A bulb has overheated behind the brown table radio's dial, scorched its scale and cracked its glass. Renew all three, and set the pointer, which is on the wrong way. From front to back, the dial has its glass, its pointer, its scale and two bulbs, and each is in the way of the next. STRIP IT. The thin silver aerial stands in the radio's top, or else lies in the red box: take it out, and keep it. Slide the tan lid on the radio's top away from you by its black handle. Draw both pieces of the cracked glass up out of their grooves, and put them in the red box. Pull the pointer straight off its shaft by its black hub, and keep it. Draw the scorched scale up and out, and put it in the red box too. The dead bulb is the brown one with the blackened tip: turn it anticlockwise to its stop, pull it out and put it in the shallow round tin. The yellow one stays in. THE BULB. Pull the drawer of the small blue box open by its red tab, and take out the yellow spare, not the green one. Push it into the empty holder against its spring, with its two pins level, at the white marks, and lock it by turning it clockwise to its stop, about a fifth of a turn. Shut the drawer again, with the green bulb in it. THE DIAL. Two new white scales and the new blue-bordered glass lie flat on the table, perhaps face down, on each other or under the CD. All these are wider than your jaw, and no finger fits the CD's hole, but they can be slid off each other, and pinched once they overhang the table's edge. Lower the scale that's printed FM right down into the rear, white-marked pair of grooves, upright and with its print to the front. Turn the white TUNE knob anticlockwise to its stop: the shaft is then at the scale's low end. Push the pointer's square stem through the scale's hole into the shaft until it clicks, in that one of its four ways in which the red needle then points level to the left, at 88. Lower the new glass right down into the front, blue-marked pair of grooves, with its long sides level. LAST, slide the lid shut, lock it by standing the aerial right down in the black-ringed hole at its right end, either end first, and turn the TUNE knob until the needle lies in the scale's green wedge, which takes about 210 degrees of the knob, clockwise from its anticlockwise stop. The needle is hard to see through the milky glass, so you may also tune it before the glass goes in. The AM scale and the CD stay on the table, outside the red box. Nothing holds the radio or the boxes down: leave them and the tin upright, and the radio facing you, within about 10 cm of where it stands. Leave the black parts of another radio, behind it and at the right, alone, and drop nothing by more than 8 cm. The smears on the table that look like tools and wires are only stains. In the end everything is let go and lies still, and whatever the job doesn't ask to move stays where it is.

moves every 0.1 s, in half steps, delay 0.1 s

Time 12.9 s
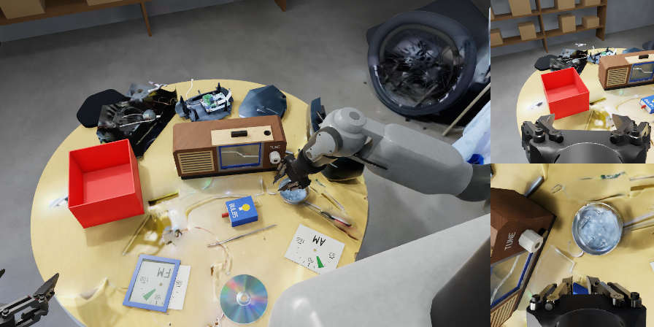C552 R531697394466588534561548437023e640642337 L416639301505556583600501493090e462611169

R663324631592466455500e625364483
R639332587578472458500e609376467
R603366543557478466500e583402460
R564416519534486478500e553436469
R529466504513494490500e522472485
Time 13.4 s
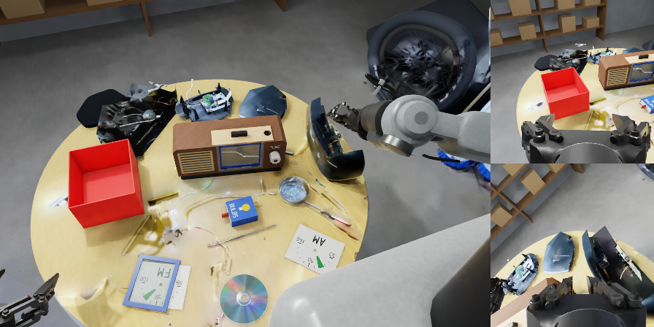C552 R561662415477563574587548485023e663617334 L416639301505556583600501493090e462611169

R507492499
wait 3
L499500502e496498500
L494500508499504502500e484494506
L489502519498508505500e466488513
L483504530495510507500e451482522
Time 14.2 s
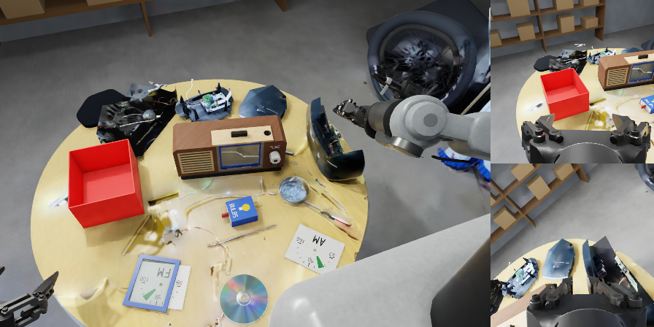C552 R562661415477563574587547487023e665614332 L415639303507556582599503490090e458610171

L478504540494512508500e436478531
L476506550495516511500e426472539
L475508561495520511500e418468551
L476512575493522512500e409466567
L482514586493524512500e405464581
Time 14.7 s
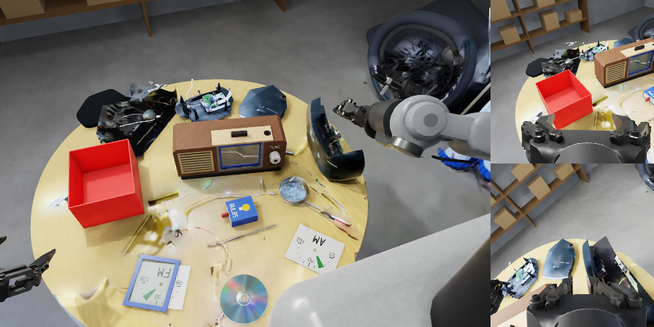C552 R561661415477563574587547487023e665614332 L410640318514561578596512474090e440603183

L490516598492526514500e408464595
L497520606492528514500e411466607
L511524619492530514500e417468623
L521530625494530515500e428472634
L538534632494534513500e438476645
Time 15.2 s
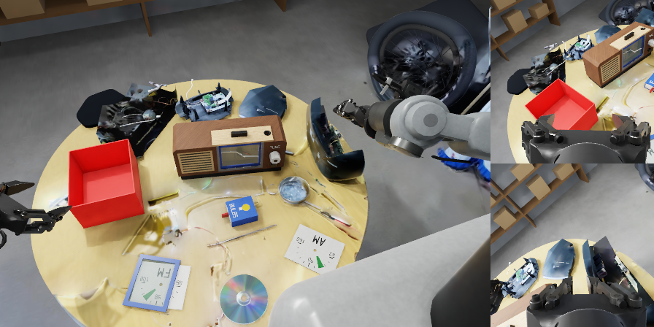C552 R561661415477563574587547487023e665614332 L412645347525568569583521449090e419595212

L552536634494534513500e451482656
L569540635494534513500e467488660
L586546632494536513500e483492663
L599550627495536511500e498500663
L611552621498534510500e513506659
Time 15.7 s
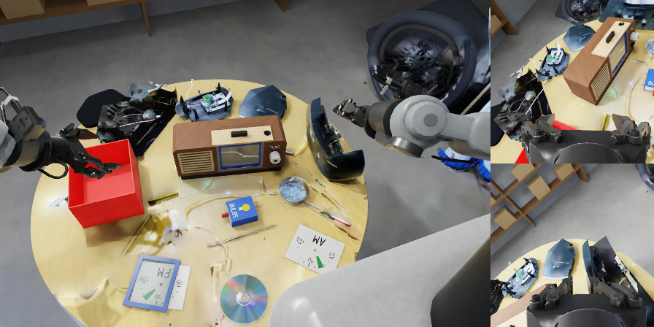C552 R561661415477563574587547487023e665614332 L433655382538574556559527424090e411592251

L623554609499534508500e528510650
L629552598499534508500e540514642
L635552586498532505500e549518633
L636548573498530504500e556520621
L630544562500526504500e559520605
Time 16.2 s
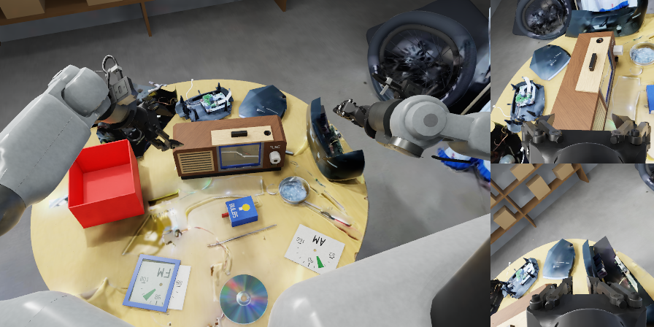C552 R561661415477563574587547487023e665614332 L467667406548577542532530410090e420595286

L623540548500524504500e559520589
L613536537499522502500e558518576
L597530527499518502500e551516562
L576526520499514502500e543514547
L556518512499510502500e531510533
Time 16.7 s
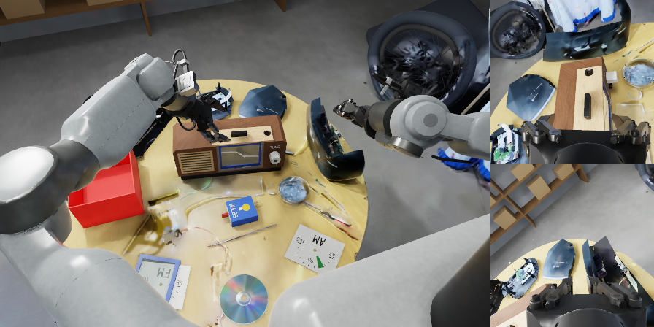C552 R561661415477563574587547487023e665614332 L496674415554578533514531406090e433599305

L530512507500506500500e519506517
L510506502e506502507
L500506500
hold
hold
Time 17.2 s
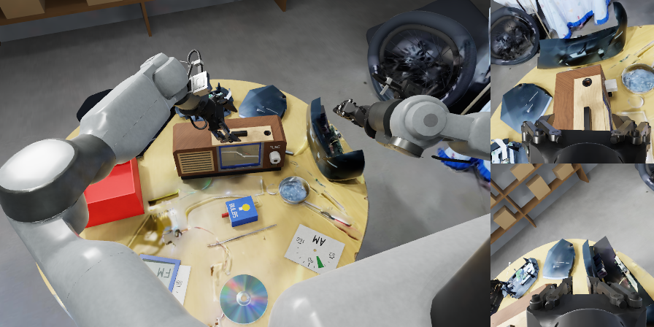C552 R561661415477563574587547487023e665614332 L499676416554578532511531405090e436600308

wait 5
L500504500500500500466
L502510501500500500466
L502514501499500502460
L502516501499500502461
L500520500500500500471
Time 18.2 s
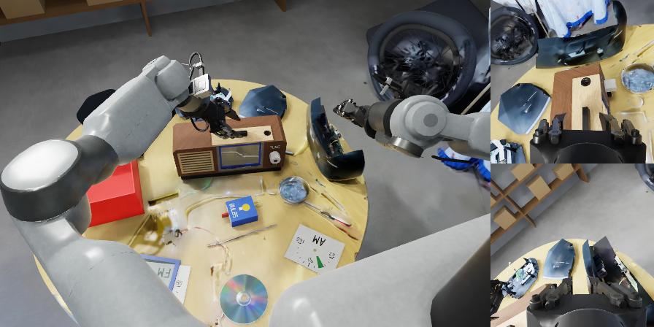C552 R561661415477563574587547487023e665614332 L500678416554578531511530405038e437601309

L498526499500500500486e504492506
L495524511e515488515
L491512525
L491500540
L490498542
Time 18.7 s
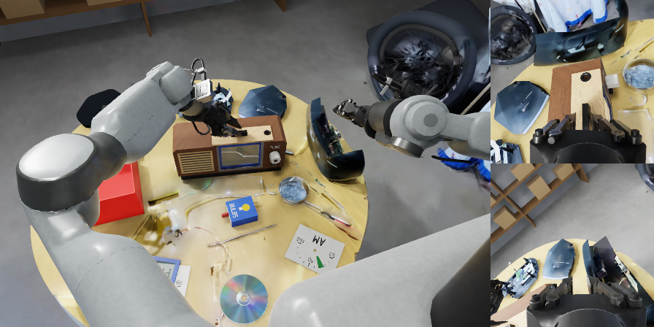C552 R561661415477563574587547487023e665614332 L500683420554578531510530405024e442601313

L490498543
L490498543
L489498541
L490498537e541496527
L491498526e531494520
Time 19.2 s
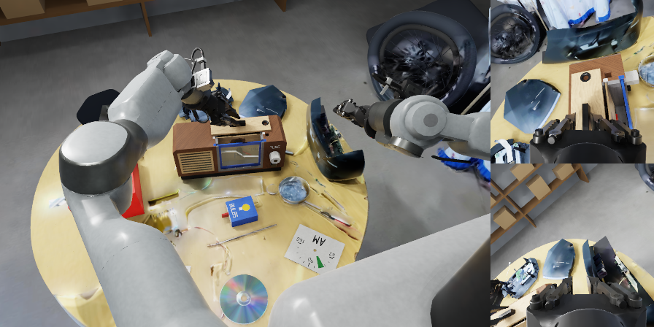C552 R561661415477563574587547487023e665614332 L499683429555577531511530405024e451602319

L487498519
L491498511
L492498508
L496490498
L497480492
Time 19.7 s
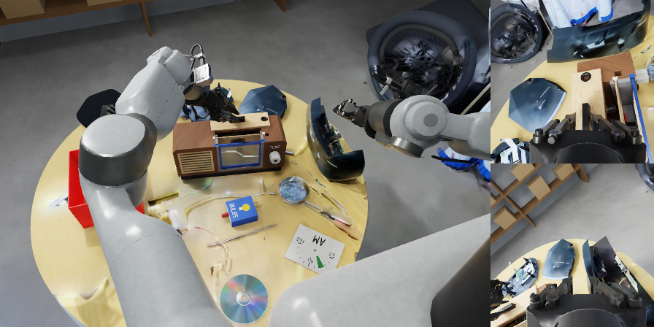C552 R561661415477563574587547487023e665614332 L499683431554578531511530405024e454601322

L498464495502500501494
L500452500502500501494
L501466503
L499484502
L496496498
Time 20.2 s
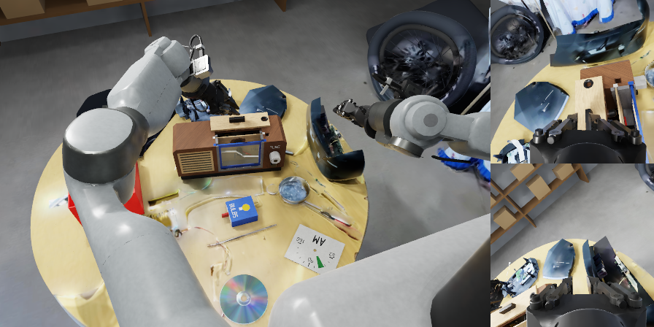C552 R561661415477563574587547487023e665614332 L498676431554578532511531406018e452598321

L496498498
hold
hold
L497496501
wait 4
L500510476488500501500e502494501
L498534420464500502500e505484504
L494548379446500504500e507478505
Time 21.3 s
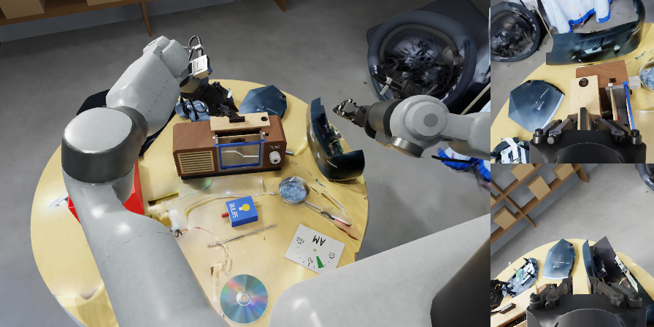C552 R561661415477563574587547487023e665614332 L498678423554581522512519403018e452597321

L493536396455500504500e507482505
L498514455481500503500e504490502
L495504491
hold
hold
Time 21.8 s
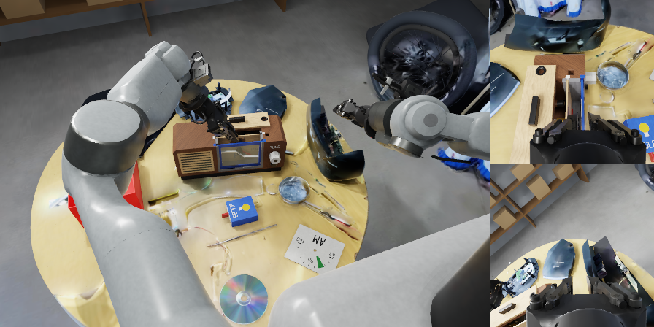C552 R561661415477563574587547487023e665614332 L498683411553585506511500401018e453594321

hold
L504510500
L511518500
L515526500
L513530499
L513526499
L513524499
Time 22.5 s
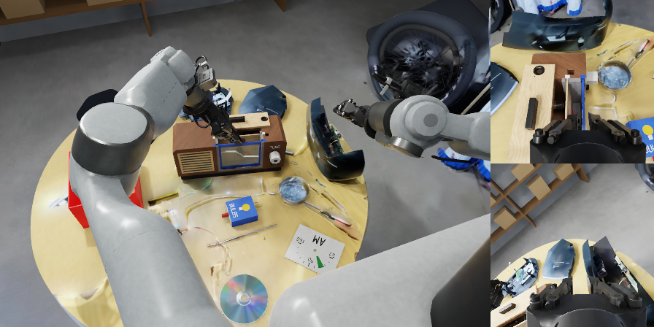C552 R561661415477563574587547487023e665614332 L500687411553585506511500401018e454596322

L513522499
L509518500
L504510500500500500482
L503506499500500500482
L501506498500500500491
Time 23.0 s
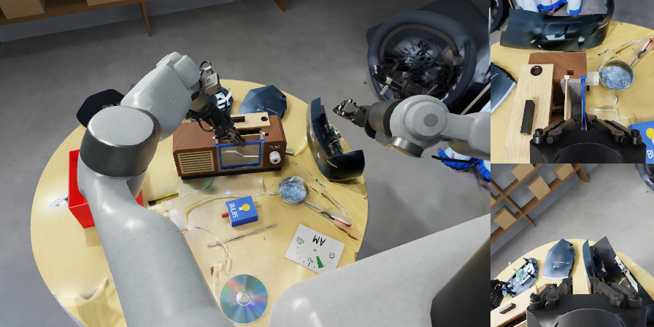C552 R561661415477563574587547487023e665614332 L502690411553585506511500401004e456598323

L500504500
L500504500
L501504498
L501500498
L500494500
L500472500
L500452500
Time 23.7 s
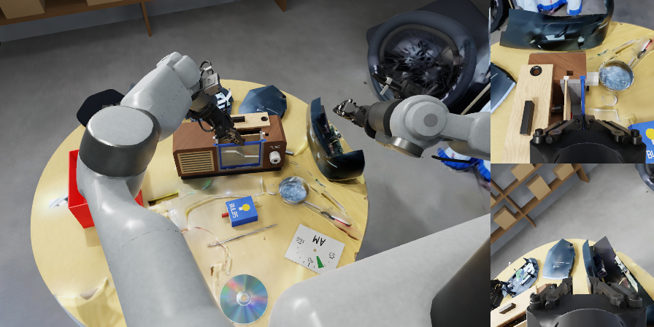C552 R561661415477563574587547487023e665614332 L502688411552585506512500401004e455596323

L500438500
L500436500
L502434501
L504434502
L504460500
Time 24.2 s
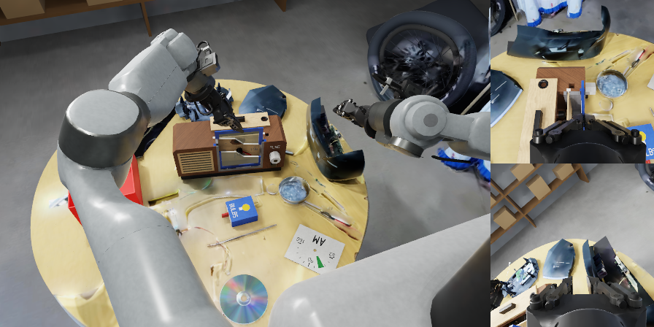C552 R561661415477563574587547487023e665614332 L502673411552585506511500401004e453589321

L503486499
hold
hold
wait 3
L449492512508496506497e483488488
L336466535527490518497e440458454
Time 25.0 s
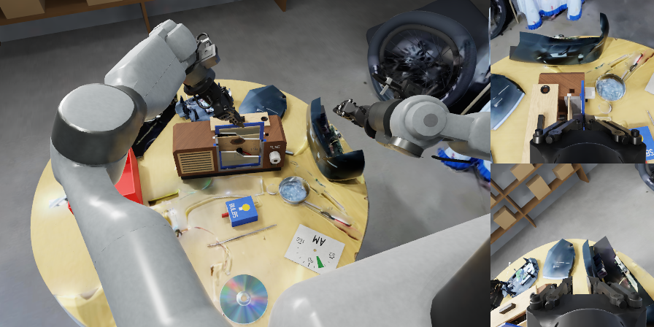C552 R561661415477563574587547487023e665614332 L500671412552585508512502401004e449585318

L246436541538482528497e408436422
L283436522532484521497e421446426
L410468502514496508497e466474463
L493496495
L509500500
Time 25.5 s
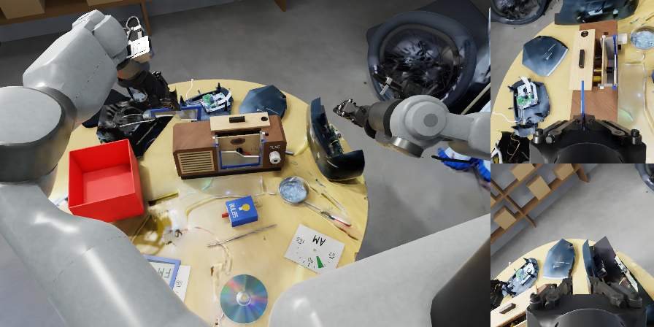C552 R561661415477563574587547487023e665614332 L462661417539587530519524405004e436577307

hold
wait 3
L461510500505496504497e488504488
L366536496516488514497e456516457
L262564476526480525497e424532419
L218580441527478527497e415542395
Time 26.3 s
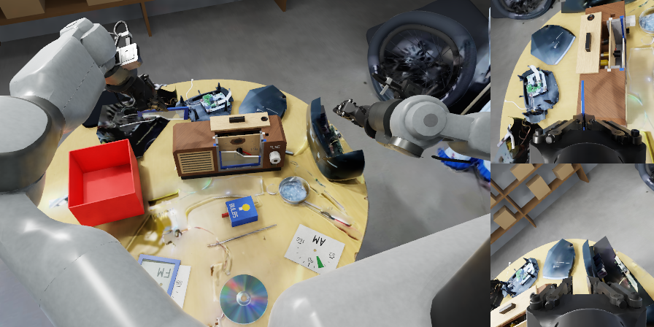C552 R561661415477563574587547487023e665614332 L436666417527586543522538410004e431579301

L259570422523484523497e429538399
L347546435513490515497e457524429
L446520470505496504497e482510470
L499504497
L505498502
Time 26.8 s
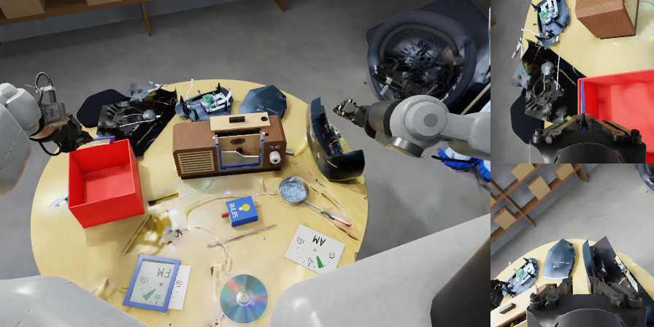C552 R561661415477563574587547487023e665614332 L401676405513583554524550417004e419586286

hold
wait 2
L500536504e505518513
L499618508e519560537
L501690498e531600553
L499674482e529590539
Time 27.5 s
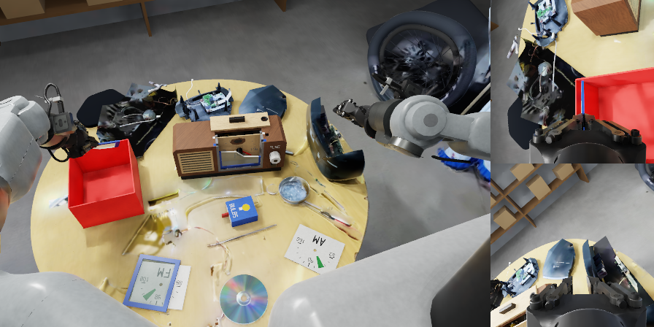C552 R561661415477563574587547487023e665614332 L403696407514583555523551417004e421592289

L493584486e513544515
L490512498
hold
hold
hold
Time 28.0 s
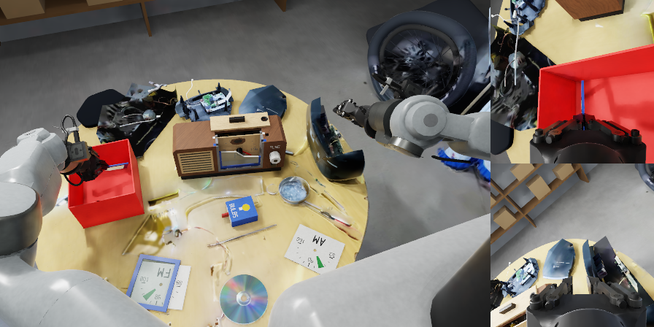C552 R561661415477563574587547487023e665614332 L402706405514583554524550417004e424601293

hold
L497500501499498502514
L497500501499498502513
L499498502500500500511
hold
hold
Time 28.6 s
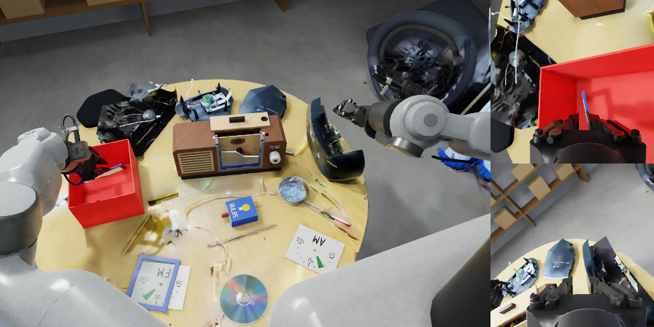C552 R561661415477563574587547487023e665614332 L401706405512583554525550417016e424601293

hold
hold
hold
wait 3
L503480493495502502500e495482496
L507432479484502506500e485446485
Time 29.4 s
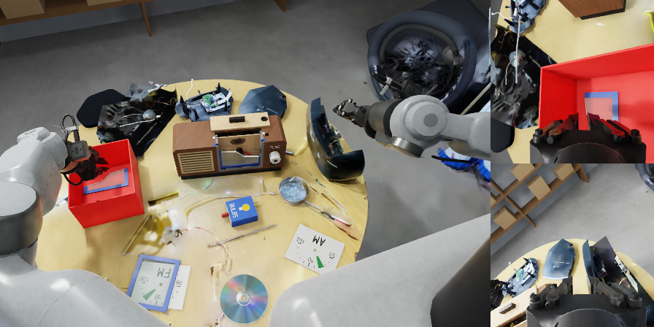C552 R561661415477563574587547487023e665614332 L402706404513585552524548416016e424599293

L507388468477502512500e479418473
L511394474483504510500e484430476
L513448490494504504500e493466486
L504492495
L496504494
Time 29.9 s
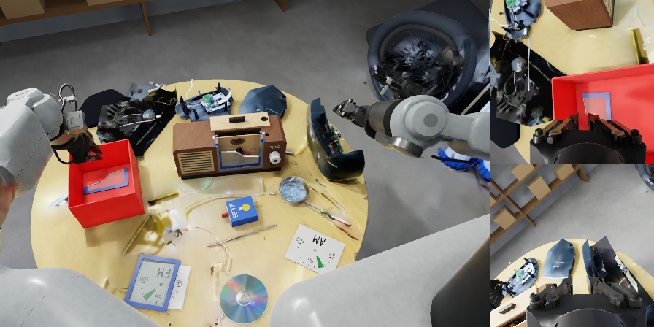C552 R561661415477563574587547487023e665614332 L404688400508591541520539410016e422588290

L495502496
L495502496
L495502498
L495500498
L496500498
L496502498
L495502498
L496500498
L496500498
L496500498
L496500498
L514498508498500499500e507500510
L565490531490502498500e524500539
L641480558483506495500e550500575
L715468573477510488500e575500598
